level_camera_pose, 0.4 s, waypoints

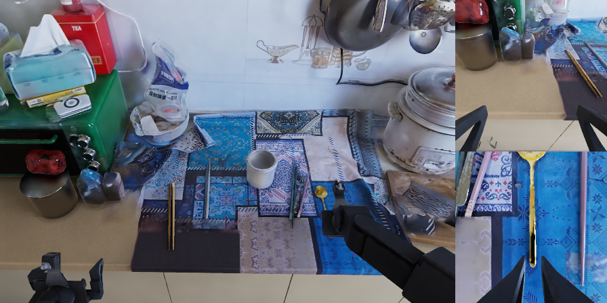R 300 840 532, 1 91 41, 100 0 -1, 18. L -338 747 375, 2 35 93, 100 -2 -1, 99. Camera 872, 0 71 70, 100 -1 0
R575710383501591541600500499018 L415687344502535593600498499099

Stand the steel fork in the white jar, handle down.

R572703395504590544600500492014 L415687344502536593600498499099
